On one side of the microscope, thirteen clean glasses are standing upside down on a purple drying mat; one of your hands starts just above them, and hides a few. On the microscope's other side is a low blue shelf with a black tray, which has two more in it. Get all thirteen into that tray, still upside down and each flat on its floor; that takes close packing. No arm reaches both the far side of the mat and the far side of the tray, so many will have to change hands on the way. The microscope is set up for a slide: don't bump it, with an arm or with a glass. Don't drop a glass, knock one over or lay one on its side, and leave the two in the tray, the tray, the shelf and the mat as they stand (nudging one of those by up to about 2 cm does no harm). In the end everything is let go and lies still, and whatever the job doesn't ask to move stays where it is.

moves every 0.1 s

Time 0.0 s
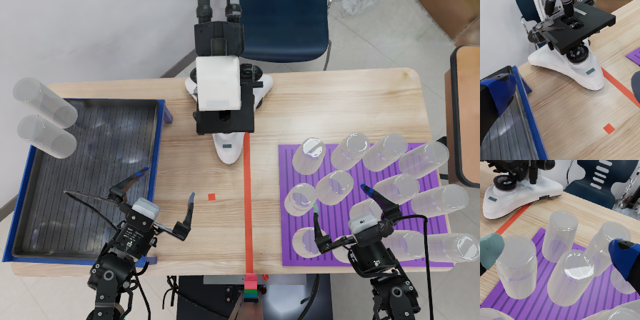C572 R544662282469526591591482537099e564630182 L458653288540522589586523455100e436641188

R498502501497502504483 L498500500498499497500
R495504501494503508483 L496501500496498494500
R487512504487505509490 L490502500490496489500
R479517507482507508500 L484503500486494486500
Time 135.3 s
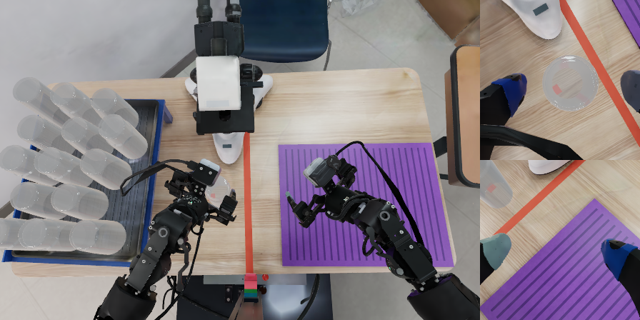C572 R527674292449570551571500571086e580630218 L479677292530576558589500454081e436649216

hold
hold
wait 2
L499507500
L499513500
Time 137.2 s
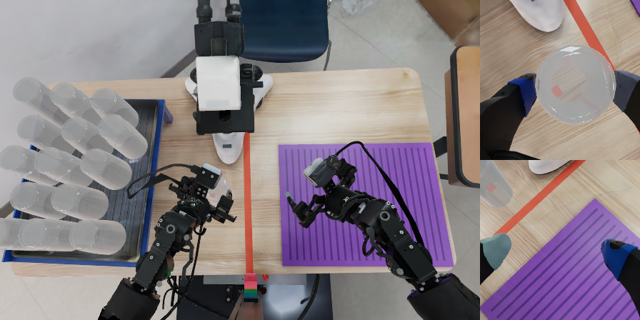C572 R527674291449570551571500571086e580630218 L479687292530576558589500454060e437650214

L498493499500502500486
L496486498500504500486
L485471493501507500490
L474456492503509499490
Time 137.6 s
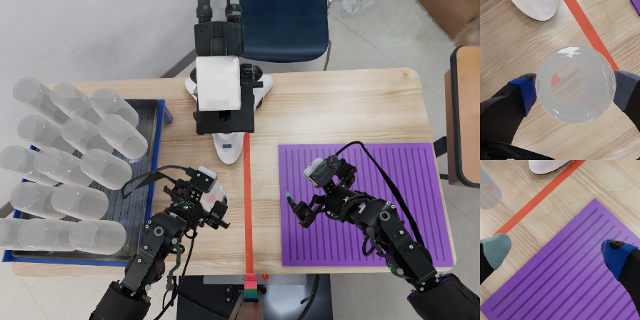C572 R527674291449570551571500571086e580630218 L475682288534578552585498448060e432647213

L465443493505509500490
L463438492504508500490
L462435494504505501490
L461434497504501501490
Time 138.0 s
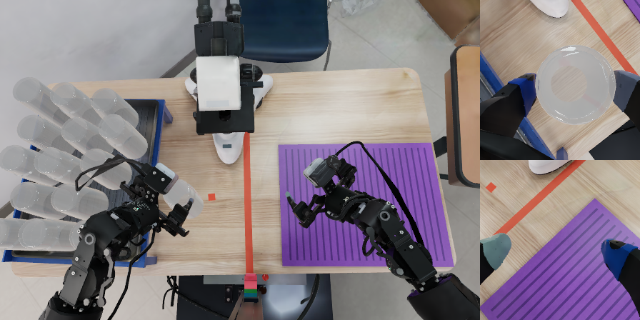C572 R527674291449570551571500571086e580630218 L461663284539578549581497441060e420638211

L455445502504490501490
L449456506504481502490
L442476504503471501490e492485482
L440490501503466501490e498490477
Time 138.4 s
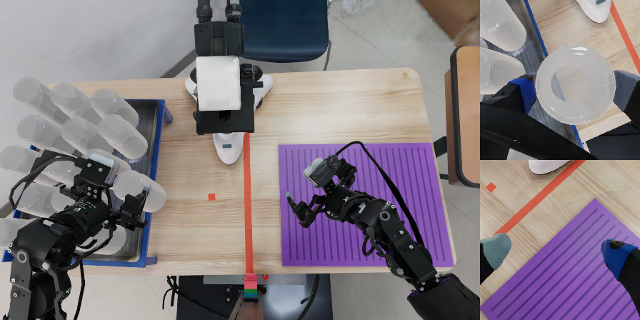C572 R527674291449570551571500571086e580630218 L438647284521577560595500468060e414631207

L450505495501469501490
L463509493501474500490
L479509494501483499490
L488505497502490500490e502498489
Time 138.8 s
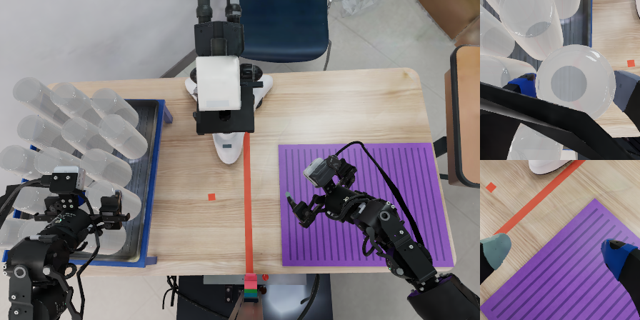C572 R527674291449570551571500571086e580630218 L424652281500578562600499500060e417632200

L496500500503496500490e499495493
L498497501
L500494503
L500494504
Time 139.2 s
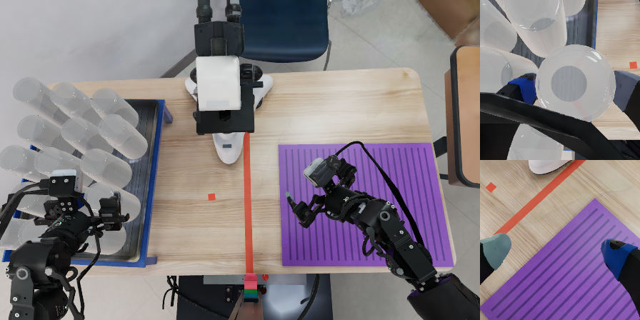C572 R527674291449570551571500571086e580630218 L423653281499578562600499503060e417631198

L501495504
L501495503
L501496502
L500497502
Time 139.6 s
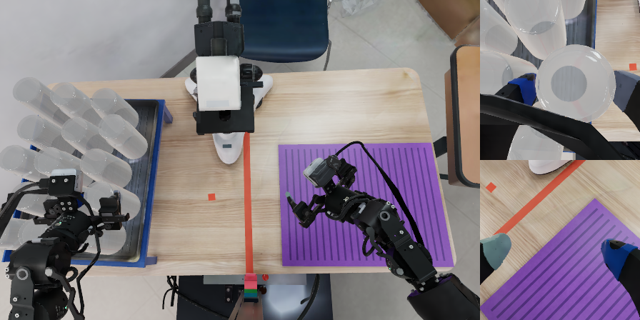C572 R527674291449570551571500571086e580630218 L424652281499577564600500502060e417631198

L500498501
hold
hold
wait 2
L497504502
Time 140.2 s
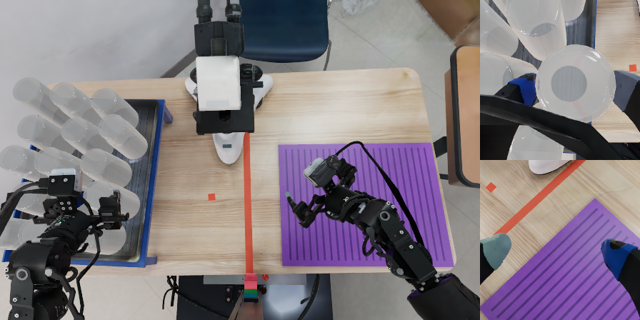C572 R527674291449570551571500571086e580630218 L424651282499576564600500502060e417631198

L495508504
L496514503
L497517501
L499513499
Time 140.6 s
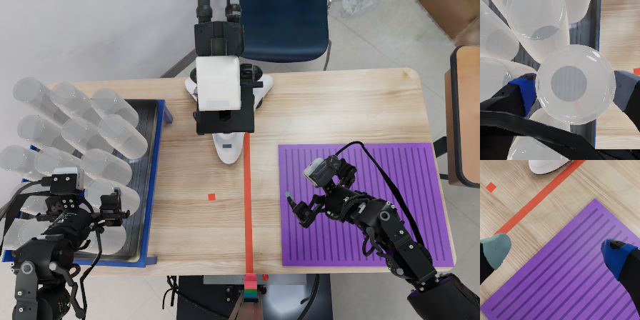C572 R527674291449570551571500571086e580630218 L422655283498576565600500503060e417631198

L500510498
L500507498
L500505498
L499504498
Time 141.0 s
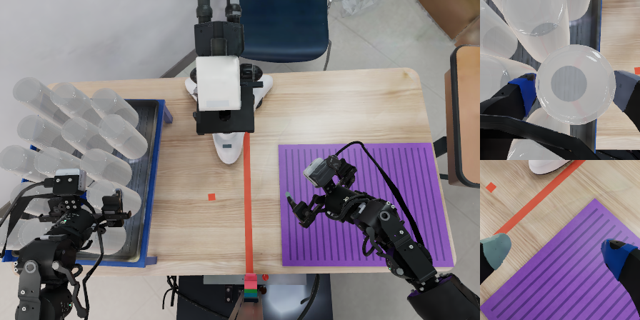C572 R527674291449570551571500571086e580630218 L422656283498576565600500503060e418631197

L499503499
L499503499
L500503499
L500502499
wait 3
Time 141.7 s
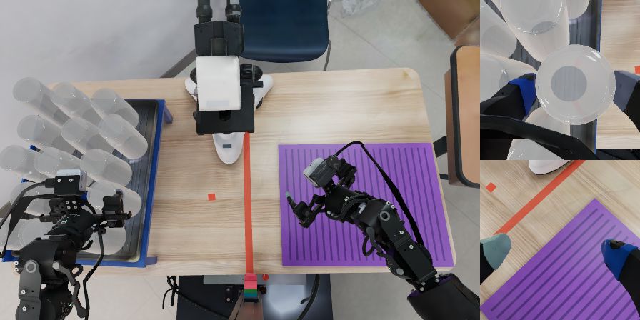C572 R527674291449570551571500571086e580630218 L422657283499576564600500502060e418631197

L500500500500500500517
L500500500500500500517
L500493499499500500513
L500486499
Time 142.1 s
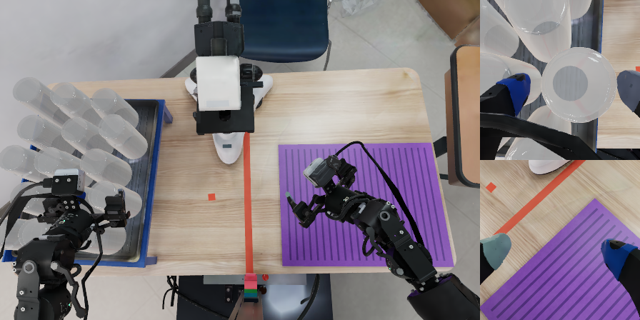C572 R527674291449570551571500571086e580630218 L422655283498577564600500503075e417631198

L500471500
L500461499
L500466501
L501478501e488484504
